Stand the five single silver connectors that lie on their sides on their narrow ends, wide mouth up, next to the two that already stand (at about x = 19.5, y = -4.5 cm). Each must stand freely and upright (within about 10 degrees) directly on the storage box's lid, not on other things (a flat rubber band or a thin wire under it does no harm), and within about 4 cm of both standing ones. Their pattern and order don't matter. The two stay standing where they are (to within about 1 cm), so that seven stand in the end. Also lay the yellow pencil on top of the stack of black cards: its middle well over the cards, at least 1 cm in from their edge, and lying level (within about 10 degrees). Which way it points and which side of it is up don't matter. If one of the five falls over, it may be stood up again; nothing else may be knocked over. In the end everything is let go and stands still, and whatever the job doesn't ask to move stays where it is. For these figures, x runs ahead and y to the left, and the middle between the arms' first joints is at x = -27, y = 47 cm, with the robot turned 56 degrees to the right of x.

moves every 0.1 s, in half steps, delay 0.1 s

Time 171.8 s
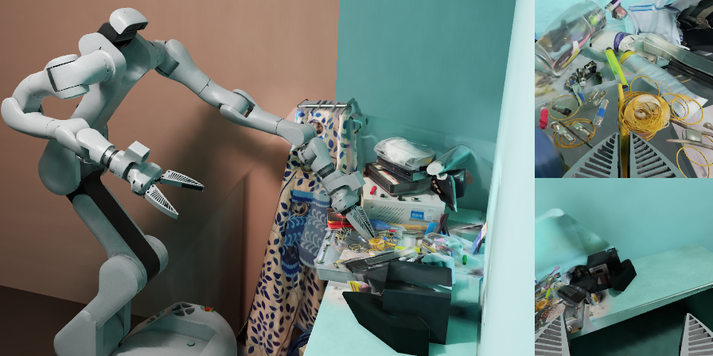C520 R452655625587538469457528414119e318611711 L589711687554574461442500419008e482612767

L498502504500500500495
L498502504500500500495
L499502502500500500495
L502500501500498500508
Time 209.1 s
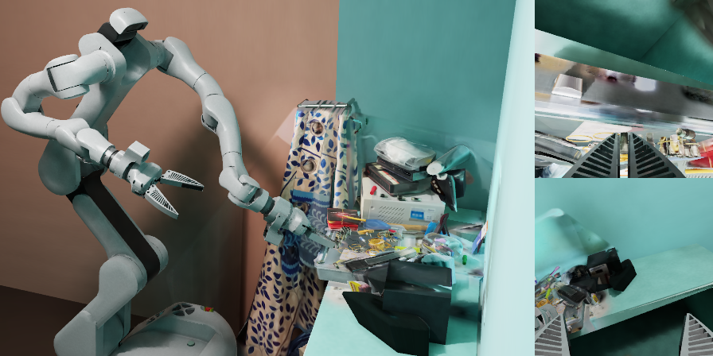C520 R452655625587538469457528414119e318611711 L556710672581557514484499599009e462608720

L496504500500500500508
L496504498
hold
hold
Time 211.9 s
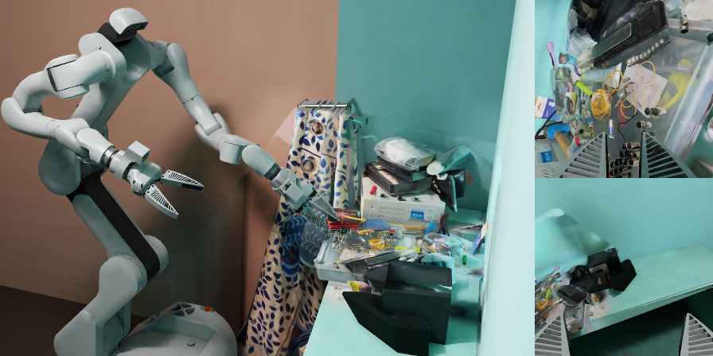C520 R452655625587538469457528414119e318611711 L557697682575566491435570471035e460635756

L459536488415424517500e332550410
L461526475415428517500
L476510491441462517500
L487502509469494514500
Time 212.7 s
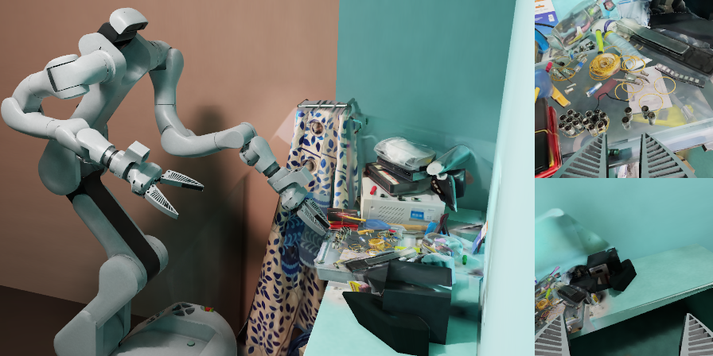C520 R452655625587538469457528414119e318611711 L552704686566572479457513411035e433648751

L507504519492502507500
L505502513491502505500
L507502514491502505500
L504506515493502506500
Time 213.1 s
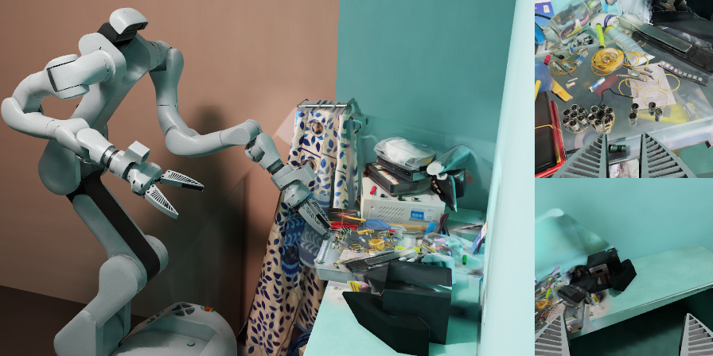C520 R452655625587538469457528414119e318611711 L552705688562574473455505411035e435648756

L504506515493502506500
L504500511
L505498509e511498514
L503498504e509498509
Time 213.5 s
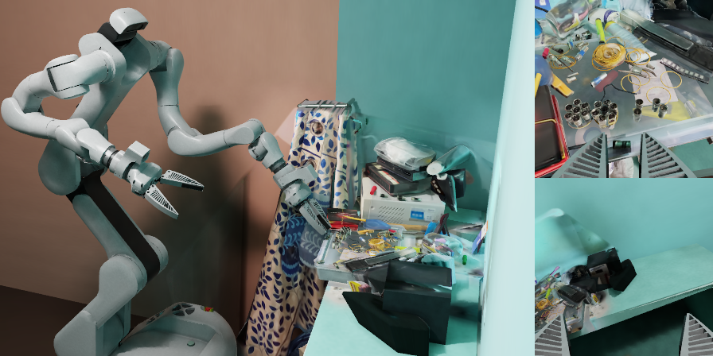C520 R452655625587538469457528414119e318611711 L552706689559574469454500411035e436649759

L506496507
L503496504
L503496504
L503498504
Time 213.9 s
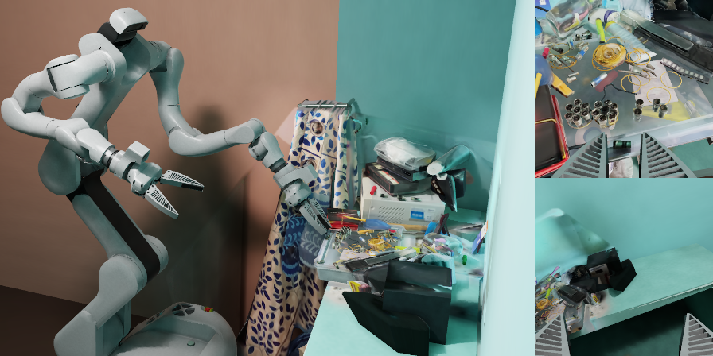C520 R452655625587538469457528414119e318611711 L552706690559574469454500411035e437649760

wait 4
L510512498500498500500
L518524495500494500500
L515522496
L507516494
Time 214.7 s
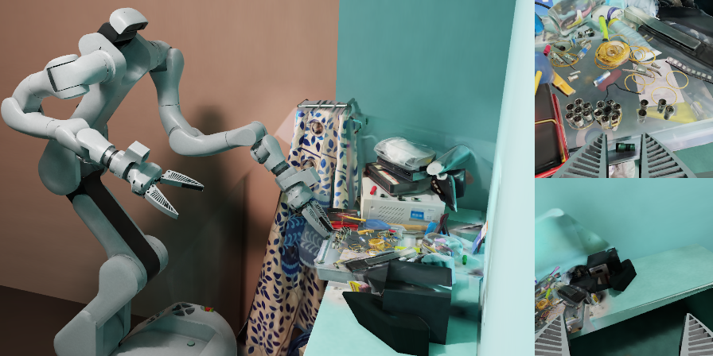C520 R452655625587538469457528414119e318611711 L555709690560574471456500410035e437648758

L504512500
L502508501
L502506501
L499506502e507500512
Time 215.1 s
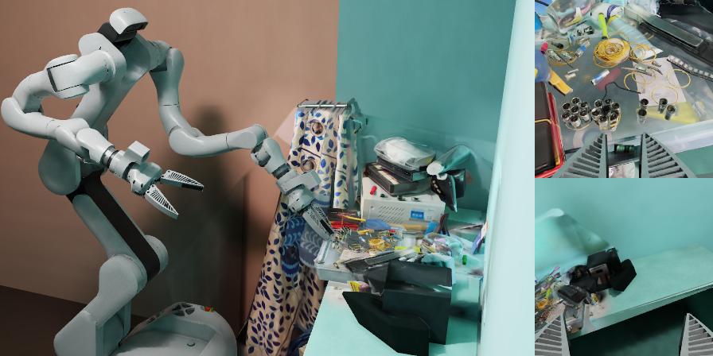C520 R452655625587538469457528414119e318611711 L555710689560574471456500410035e437648758

L499506502500500500495e507500512
L499504502500500500495
L499502497500500500495
L499502497500500500495
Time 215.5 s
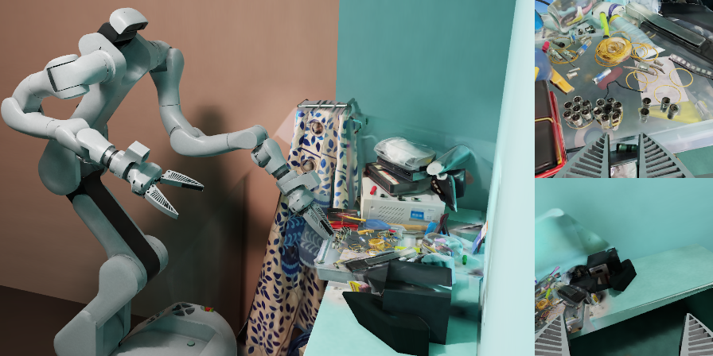C520 R452655625587538469457528414119e318611711 L555711690560574471456501410029e438648760

L498502499500500500495
L499500497500500500495
L499500497500500500495
L499500497500500500495
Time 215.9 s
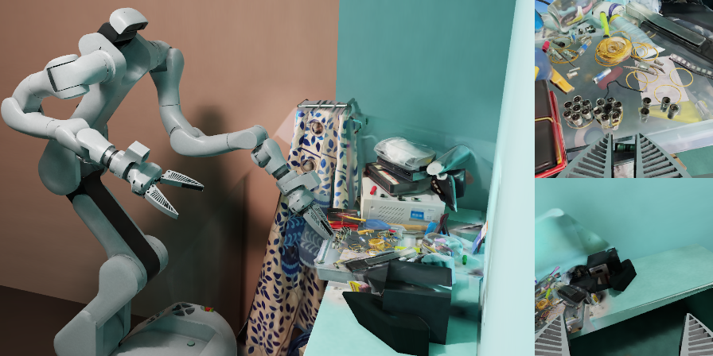C520 R452655625587538469457528414119e318611711 L555711690560574471456501410022e438648759

L498500499500500500495
L498500499499500502495
L498500499499500502495
L498492499500500500508
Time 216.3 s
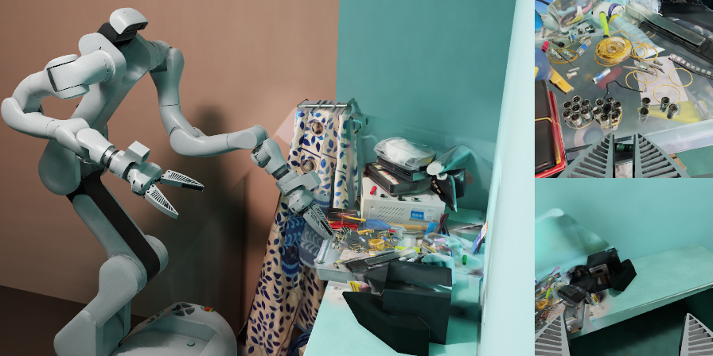C520 R452655625587538469457528414119e318611711 L555711690560574471456501410020e438648759

L500482500
L497478479500486500500
L494476457500472500500
L487482430497468501500
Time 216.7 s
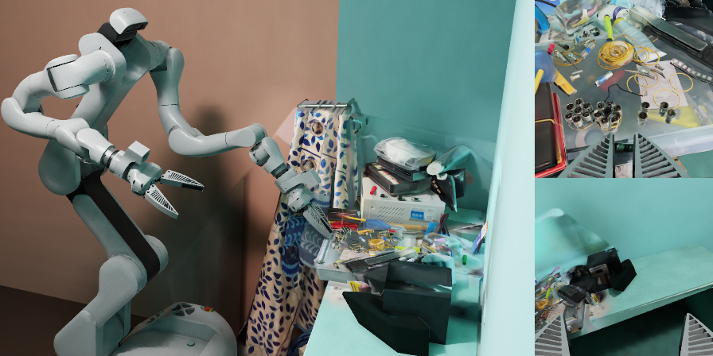C520 R452655625587538469457528414119e318611711 L555708688562574476463502407020e437647754

L485490420497470501500e497472426
L490494438497482501500e515482469
L496496456500482500500
L498498457501480498500
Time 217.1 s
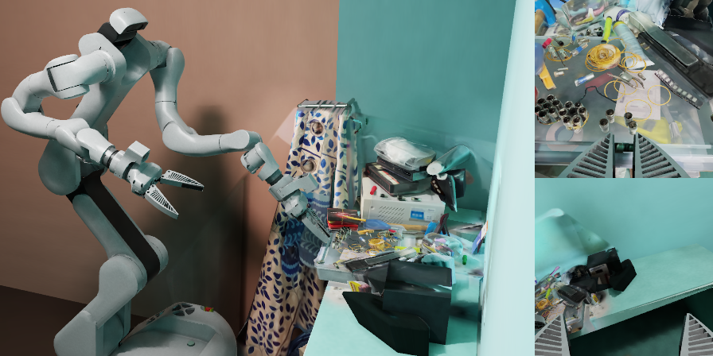C520 R452655625587538469457528414119e318611711 L552707676565575487480500402020e436643741

L497496450499482497500
L500496471498488499500
L501502478500488500500
L500506480501486498500
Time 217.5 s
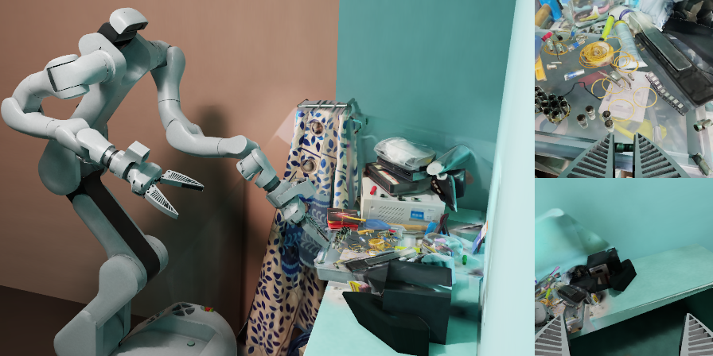C520 R452655625587538469457528414119e318611711 L550708668566575496493500400020e441639737

L502504481501488498500
L504504486500490500500
L505500489500492500500
L505498489499494497500
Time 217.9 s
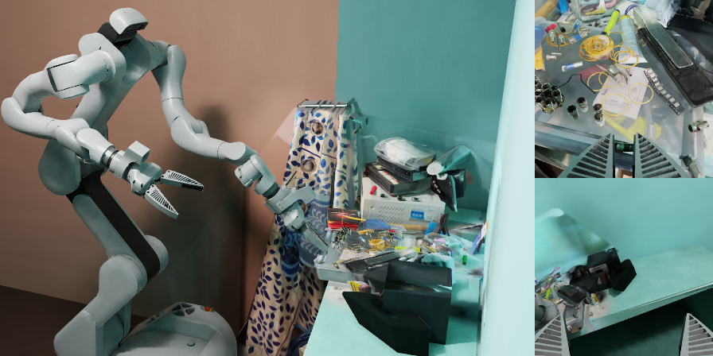C520 R452655625587538469457528414119e318611711 L550710665566575501500501400020e446635734

L503500488499494497500
L501502494
L504502497
L503506499
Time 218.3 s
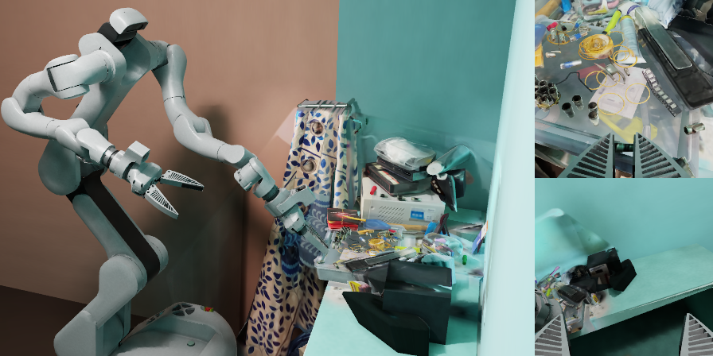C520 R452655625587538469457528414119e318611711 L550711664567574502503500400020e449633733

L503504499500500500514
L501500498500500500511e512496503
L501498498500500500506e511496505
L508498506
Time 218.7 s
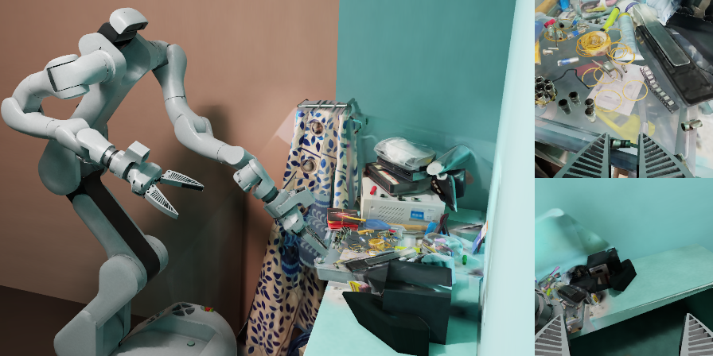C520 R452655625587538469457528414119e318611711 L550711663567574502503500400030e449632733

L505498504
hold
hold
hold
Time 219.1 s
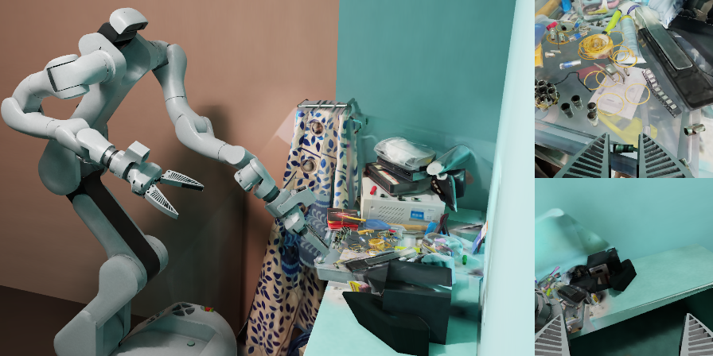C520 R452655625587538469457528414119e318611711 L551711664567574503503500400030e450632733

hold
hold
hold
hold
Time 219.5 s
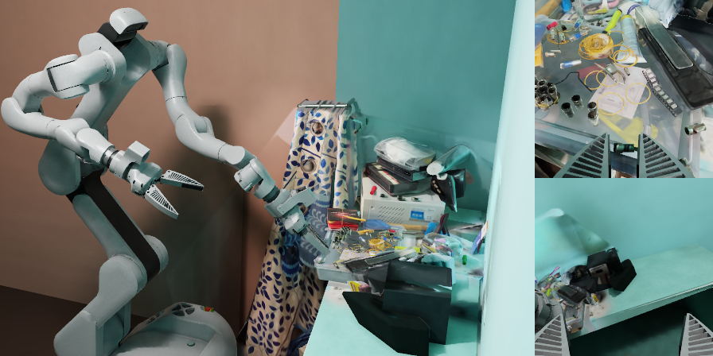C520 R452655625587538469457528414119e318611711 L550711664567574503503500400030e450632733

L500486500
L501472498
L499478497502516501500
L497488496504532502500
L497496505504538502500
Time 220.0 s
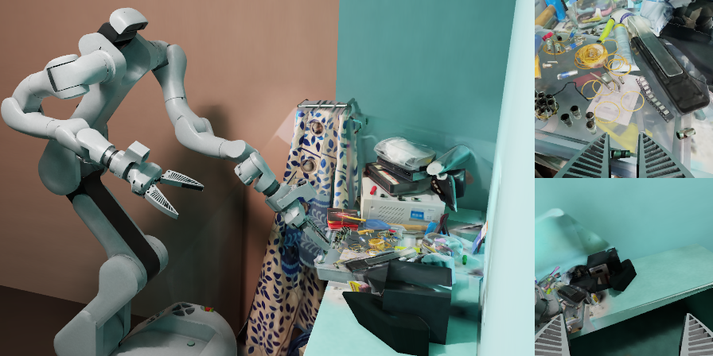C520 R452655625587538469457528414119e318611711 L551706662567574496492501400030e450635737

L498496508504540502500
L500496509505540503500
L502494510506538501500
L505490509504538500500
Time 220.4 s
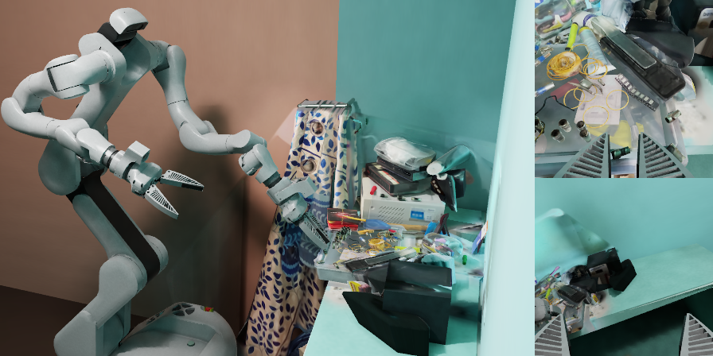C520 R452655625587538469457528414119e318611711 L550705662563575481467503405030e452638748

L506486510504538500500
L508486511506538501500
L508484511506538501500
L511484514505538498500
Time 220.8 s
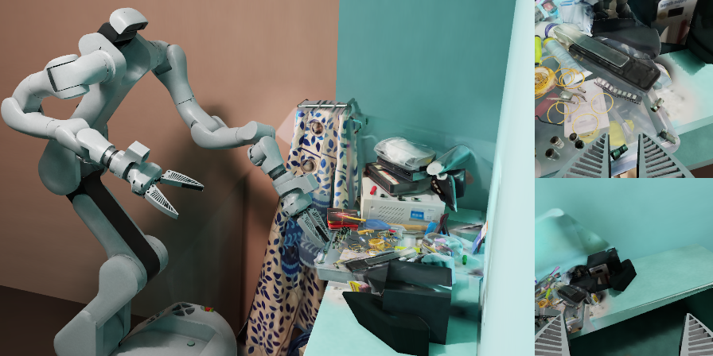C520 R452655625587538469457528414119e318611711 L549703662554577466442505419030e461635760

L514484518505538498500
L515490520504536500500e569430566
L518490522504536500500e565424559
L527492526504536497500
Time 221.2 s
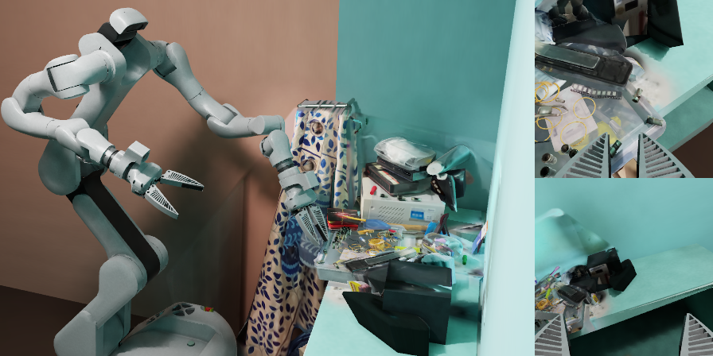C520 R452655625587538469457528414119e318611711 L546703662538579453419505442030e474623772

L528494520504536495500
L525498516504534495500
L526494510504534497500
L523490507501520498500
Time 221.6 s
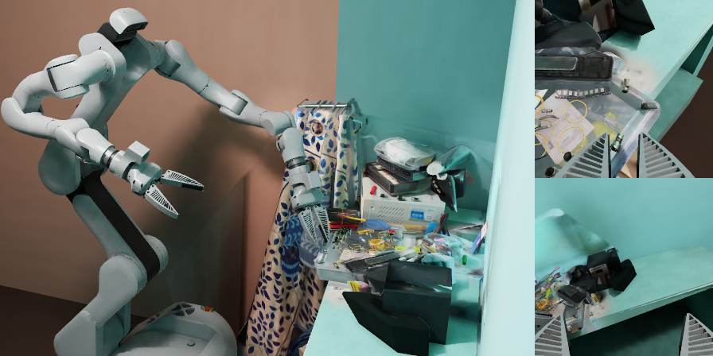C520 R452655625587538469457528414119e318611711 L546705664526581447407506463030e481612776

L524488505502520496500
L508502502503532499500
L516494503501522498500
L520490500502522496500
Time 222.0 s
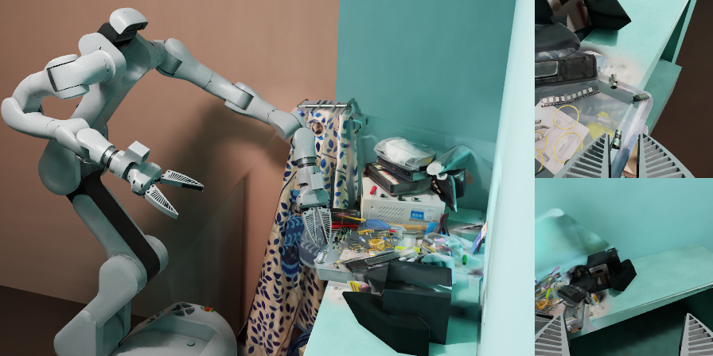C520 R452655625587538469457528414119e318611711 L547706665516581444402506481030e485605774

L507502499503534499500
L512494497501522498500
L513486495499506497500
L504494497
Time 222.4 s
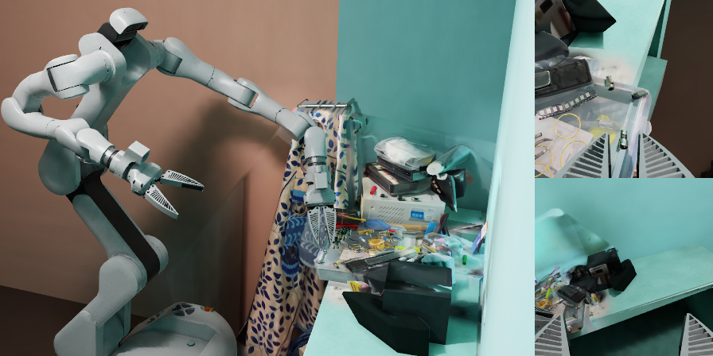C520 R452655625587538469457528414119e318611711 L549706665507582443400506496030e487600769

hold
hold
hold
hold
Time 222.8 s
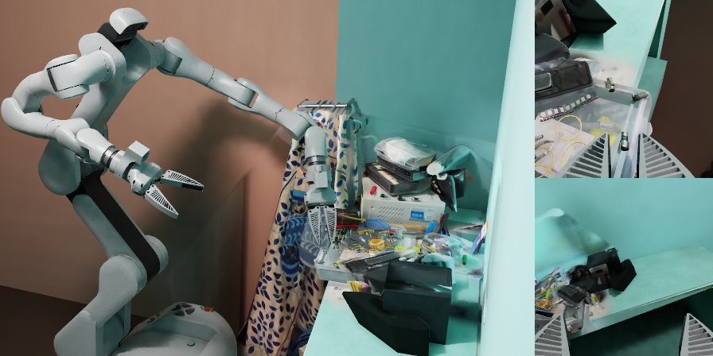C520 R452655625587538469457528414119e318611711 L549706665507582443400507497030e487600768

L501516494500500500495
L500532487500500500495
L497530488500500500495
L496522494500500500495
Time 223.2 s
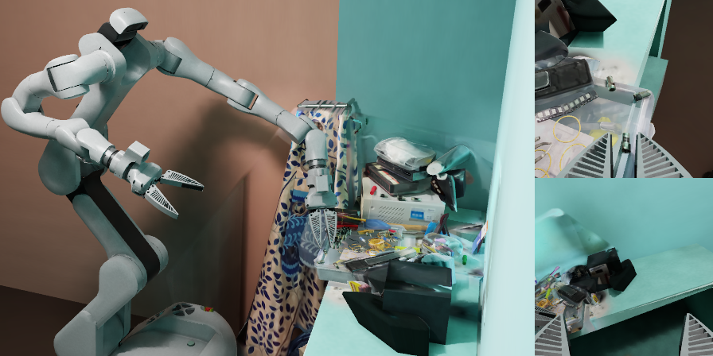C520 R452655625587538469457528414119e318611711 L549709664507582443400507497024e487601765

L501516498
L500512500
L498508499
L497508501
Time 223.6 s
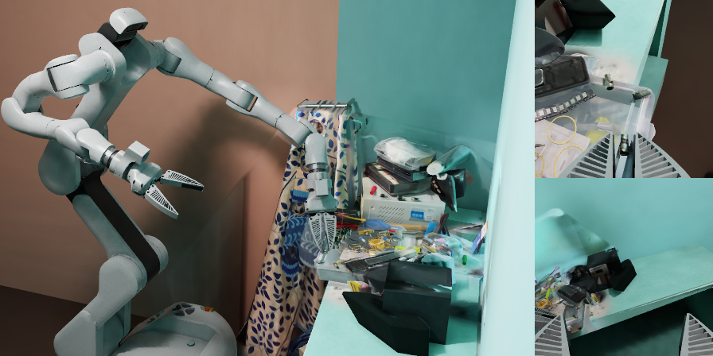C520 R452655625587538469457528414119e318611711 L549711663507582443400507497020e487602763

L499508502500500500495
L501506503500500500495
L499504502500500500495
L501504503500500500495
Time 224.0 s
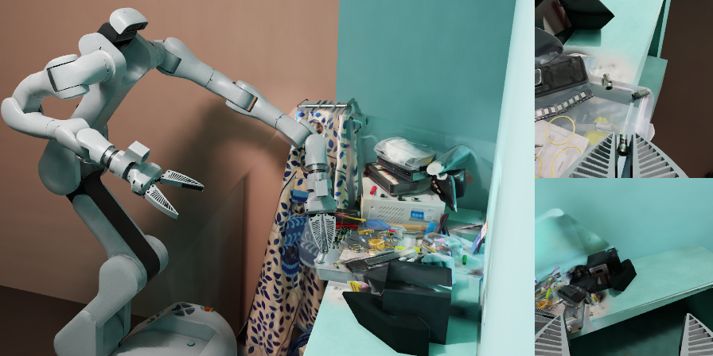C520 R452655625587538469457528414119e318611711 L549712663507582443400507497014e487602763

L501504503501500498495
L499504502502500501495
L499504502502498501495
L499502502500498500495
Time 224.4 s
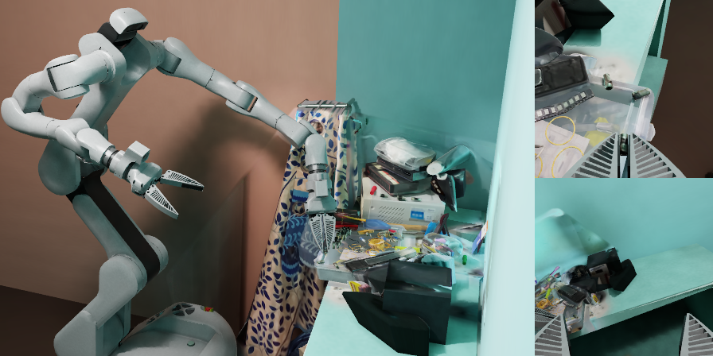C520 R452655625587538469457528414119e318611711 L549712663507582443400507497009e487602763

L498502504500500500495
L498504504500500500495
L498490504500500500508
L499478502
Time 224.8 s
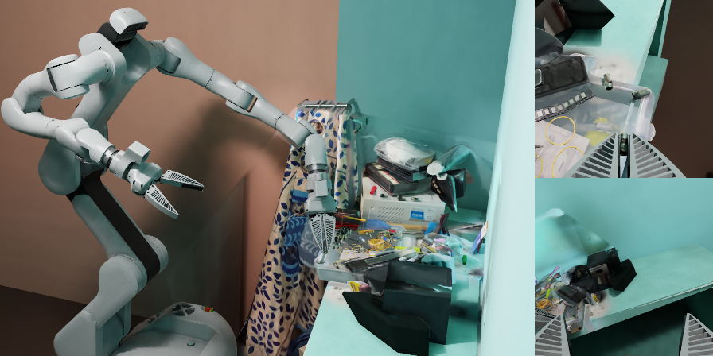C520 R452655625587538469457528414119e318611711 L549712663508582443400507497009e487602763

L507460499502512492500
L512444494501526483500
L514452507495518469500
L515466520489504462500
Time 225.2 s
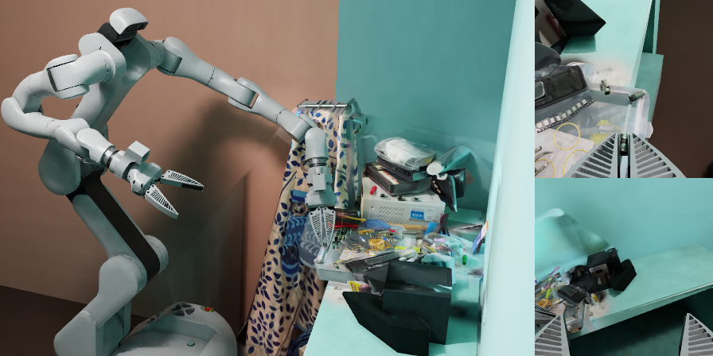C520 R452655625587538469457528414119e318611711 L550705664509582443401516507009e488600767

L501494527500532453500
L497502516515566445500
L499490497517578440500
L508478493516578439500e508480497
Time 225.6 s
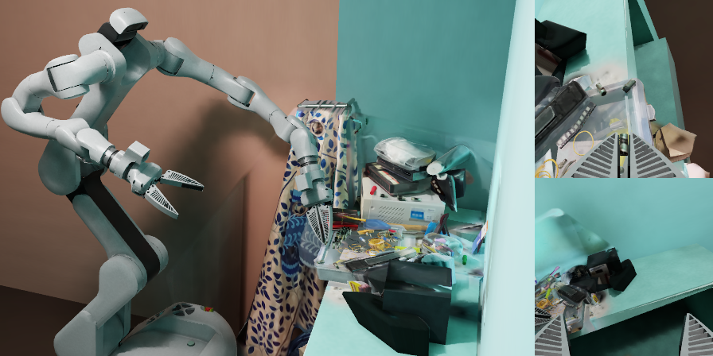C520 R452655625587538469457528414119e318611711 L550705668519579441425551543009e487600779

L503482493517578441500e509480491
L497488492517578441500
L499486488517580441500
L501482489517580441500
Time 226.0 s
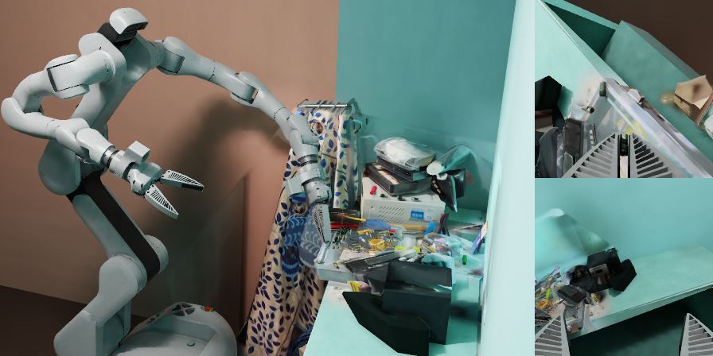C520 R452655625587538469457528414119e318611711 L551705668520578441478562575009e488596777

L502480487517578441500
L499482488517578441500
L499482488517578441500
L497482488517580441500
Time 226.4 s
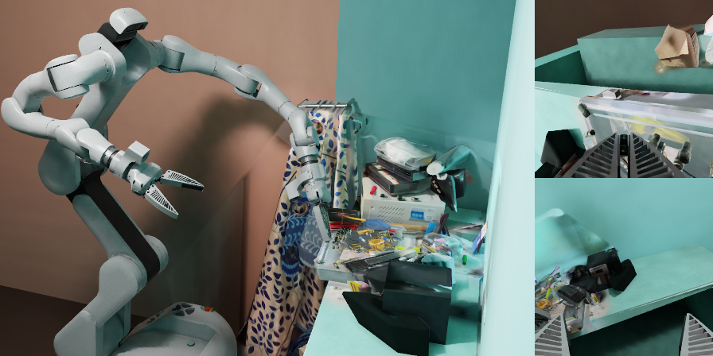C520 R452655625587538469457528414119e318611711 L551705668520578441548545576009e491589773

L500482504508544451500
L506478520494510462500
L498494528492500479500e486522571
L495508529495498482500e483528554
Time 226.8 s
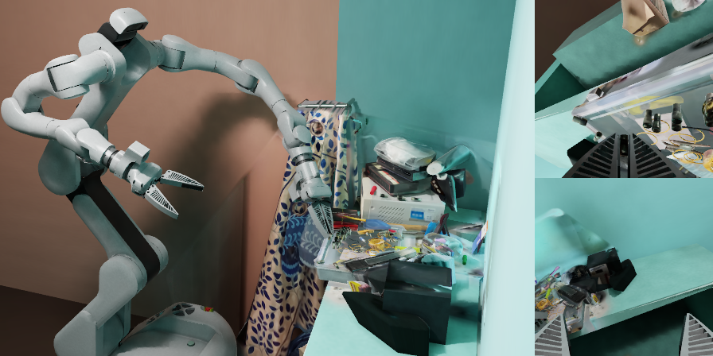C520 R452655625587538469457528414119e318611711 L552702670530573438577520561009e490587779

L498510523496496480500
L493512523496498480500
L494508517496500485500
L493510510497498488500
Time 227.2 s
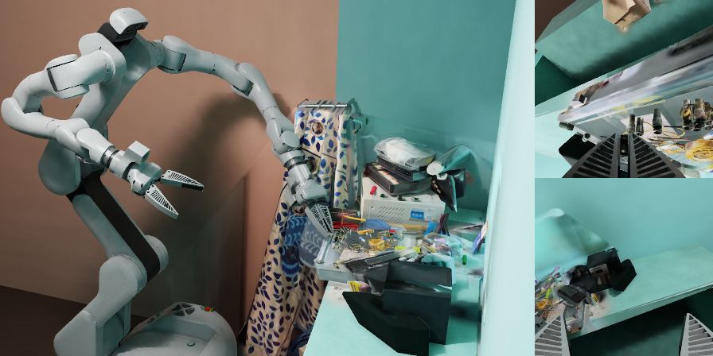C520 R452655625587538469457528414119e318611711 L553703675541566437578510562009e487592787

L496512505497498488500
L491512500498500490500
L493512501498500490500
L494510499499500488500
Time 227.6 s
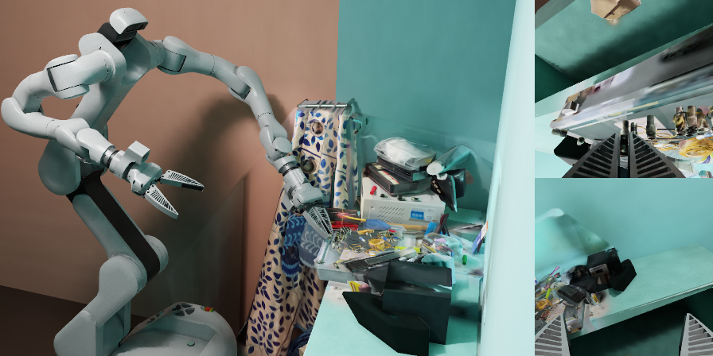C520 R452655625587538469457528414119e318611711 L554705677548562437578504563009e486596789

L493512501499498488500
L490506498497500492500
L489504495
L493500497
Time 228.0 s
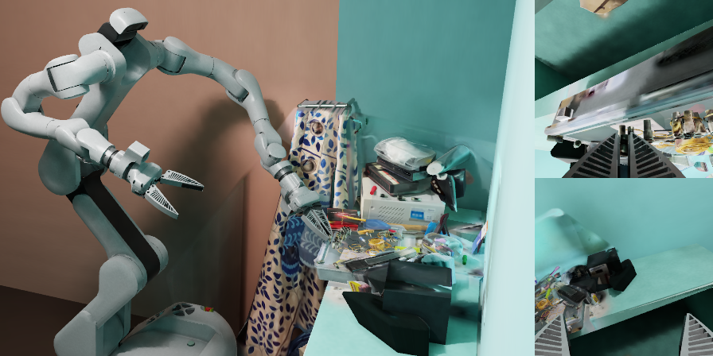C520 R452655625587538469457528414119e318611711 L553707678553557437577499564009e485599789

L495498496
L495498496
L495498496
L495498496
L496500498
hold
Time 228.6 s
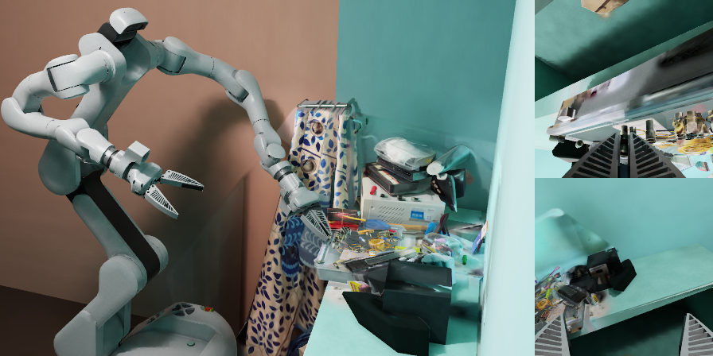C520 R452655625587538469457528414119e318611711 L553707677552557437577499563009e485599789

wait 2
L502506496
L504512495
L504514495
L504510495
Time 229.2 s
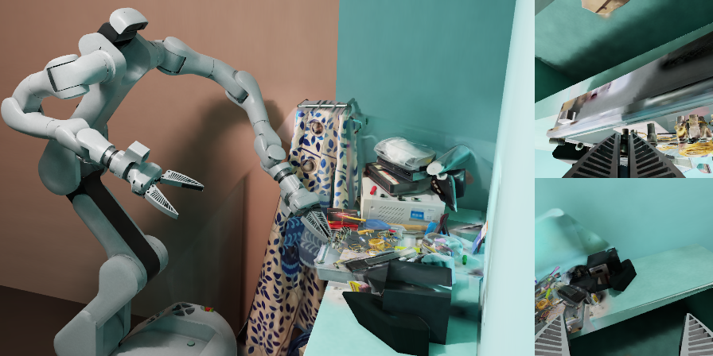C520 R452655625587538469457528414119e318611711 L553709677552557437577499563009e485600788

L504508495
L504508495
L504510497
L504506497
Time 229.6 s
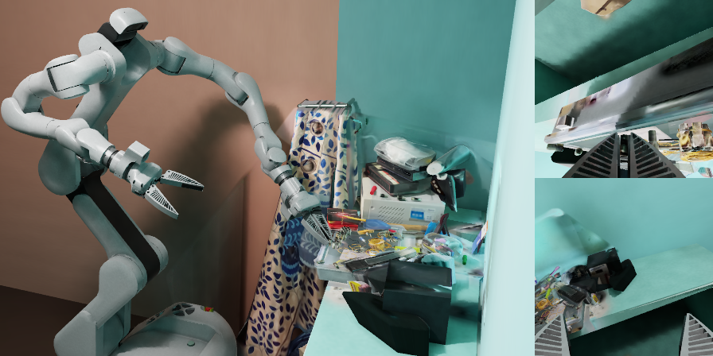C520 R452655625587538469457528414119e318611711 L554711676552557437578499563009e485601787

L503502499
L503502499500500500514
L503502499500500500508
hold
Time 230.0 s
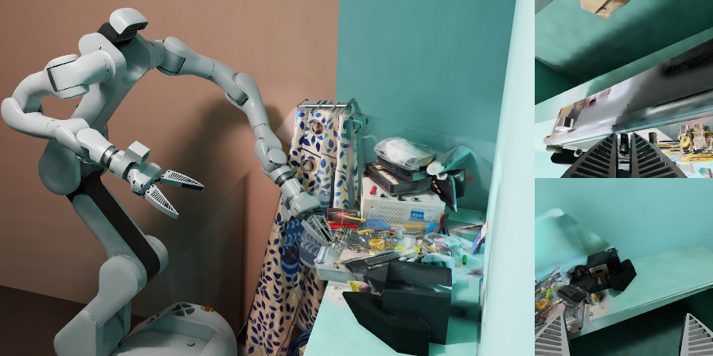C520 R452655625587538469457528414119e318611711 L554711676552557436578499563017e485602786

hold
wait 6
L497494507
L492488512
L489470519
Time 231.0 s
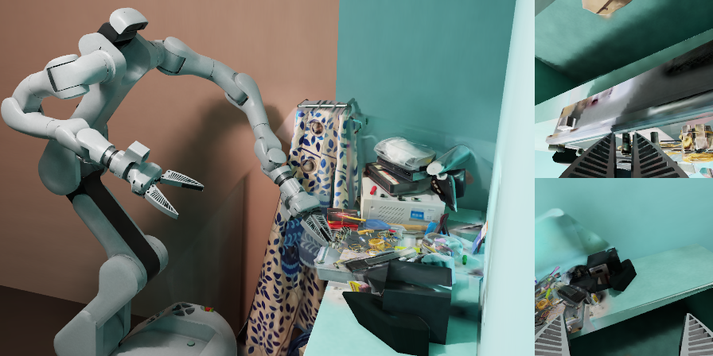C520 R452655625587538469457528414119e318611711 L553711676552557436578500563017e485601787

L489458524
L492456494501494516519
L494460462503490532519
L493464430500492533511
